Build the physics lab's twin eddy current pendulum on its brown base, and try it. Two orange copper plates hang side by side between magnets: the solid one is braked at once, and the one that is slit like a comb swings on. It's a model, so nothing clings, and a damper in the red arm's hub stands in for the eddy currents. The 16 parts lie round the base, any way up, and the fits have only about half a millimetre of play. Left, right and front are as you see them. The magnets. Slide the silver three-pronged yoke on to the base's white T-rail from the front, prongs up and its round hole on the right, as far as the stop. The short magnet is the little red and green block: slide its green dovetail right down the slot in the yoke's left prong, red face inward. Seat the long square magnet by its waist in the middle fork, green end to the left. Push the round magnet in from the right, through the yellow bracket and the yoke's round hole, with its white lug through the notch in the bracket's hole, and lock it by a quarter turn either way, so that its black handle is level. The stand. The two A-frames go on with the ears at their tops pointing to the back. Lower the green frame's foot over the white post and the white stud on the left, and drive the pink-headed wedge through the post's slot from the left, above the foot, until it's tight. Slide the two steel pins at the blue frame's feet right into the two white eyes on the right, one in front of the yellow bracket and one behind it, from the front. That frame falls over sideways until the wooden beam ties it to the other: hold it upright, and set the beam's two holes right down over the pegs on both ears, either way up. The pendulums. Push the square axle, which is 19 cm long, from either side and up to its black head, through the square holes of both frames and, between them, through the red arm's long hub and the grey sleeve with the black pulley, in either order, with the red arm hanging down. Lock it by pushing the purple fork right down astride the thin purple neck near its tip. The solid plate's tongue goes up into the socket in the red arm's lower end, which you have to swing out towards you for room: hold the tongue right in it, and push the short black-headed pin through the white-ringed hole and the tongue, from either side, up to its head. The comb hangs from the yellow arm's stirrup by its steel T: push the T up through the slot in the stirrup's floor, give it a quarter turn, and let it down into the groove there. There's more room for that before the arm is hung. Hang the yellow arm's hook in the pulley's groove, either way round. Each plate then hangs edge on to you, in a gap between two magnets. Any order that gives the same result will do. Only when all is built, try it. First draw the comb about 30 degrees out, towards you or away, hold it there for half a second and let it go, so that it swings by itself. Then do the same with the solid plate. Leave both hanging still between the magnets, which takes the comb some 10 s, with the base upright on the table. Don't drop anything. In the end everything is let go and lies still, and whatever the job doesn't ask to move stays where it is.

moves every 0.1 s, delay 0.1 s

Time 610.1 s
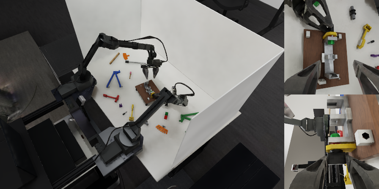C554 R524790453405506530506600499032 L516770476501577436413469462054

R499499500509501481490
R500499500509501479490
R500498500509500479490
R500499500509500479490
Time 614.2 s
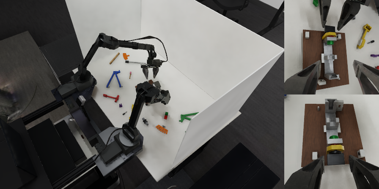C554 R524788453473570566590494543041 L516770476501577436413469462054

R500502499
R500502499
hold
hold
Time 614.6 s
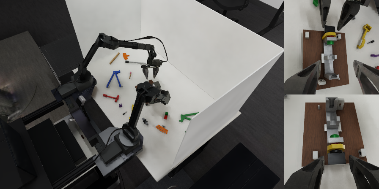C554 R523789453473570566590495543041 L516770476501577436413469462054

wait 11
R502495496
R503490491
R508480483
R513472477
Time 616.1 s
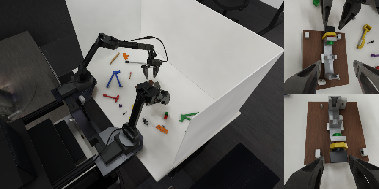C554 R523788451472571565590495544041 L516770476501577436413469462054

R519480475499502499500 L494505506496499500500
R521493475496503499500 L490509511492497500500
R529504468492504498500 L480517523486493502500
R536507461490504497500 L474522531482490503500
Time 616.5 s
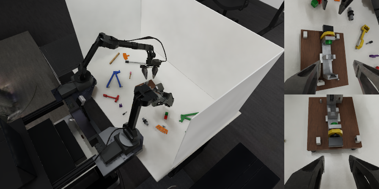C554 R528784442473573562590497543041 L514772478502573432413467463054

R546507455488505496500 L468528536478486504500
R550508452487505496500 L464533537474484505500
R550510451487505496500 L464533534474483504500
R549512450486505496500 L465532532475483503500
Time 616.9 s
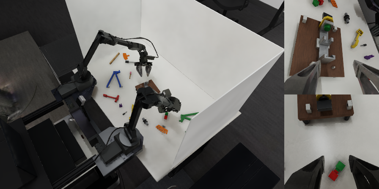C554 R542788427478583552592500538041 L504779490513554417420456459054

R549511449486505495500 L472526524480486502500
R549511448486506495500 L477521518484489501500
R549511447487506495500 L485514508490494501500
R549511447487506494500 L490510501494498502500
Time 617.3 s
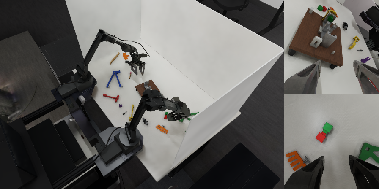C554 R557792409485591538594502533041 L497786499527536410427447457054

R548510448488506495500 L494507498497500502500
R547510450489506495500 L494506497
R539508458491505495500 L495506497
R532506465492504496500 L495506497
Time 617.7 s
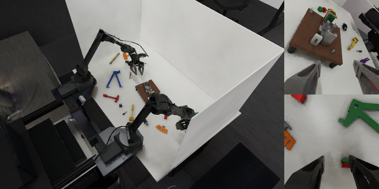C554 R571797392491596526596502527041 L496786499527534410427446457054

R522501480496502497500 L496505498
R514498490498501497500 L497503499
R509497496 L498501500
R507497498
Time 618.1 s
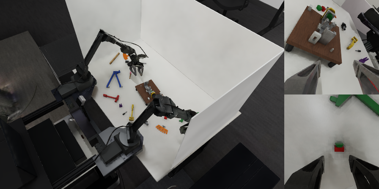C554 R576799386492598521597502525041 L495787498527533409428444459054

R507497498
R507497499
R505498499
R504498498
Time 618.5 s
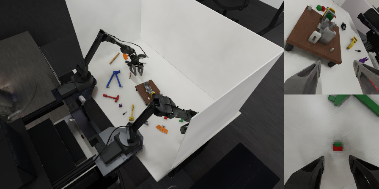C554 R577798386494598521597501525041 L495787499527533409428444459054

R503498498
R502499499
hold
hold
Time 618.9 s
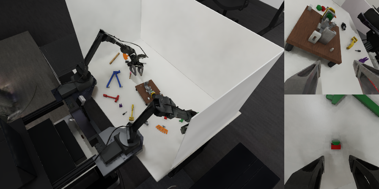C554 R578798386494598521597500525041 L495787499527533409428444459054

hold
R500508501500501500500
R500514502
R499518503
R498517504
R497514504
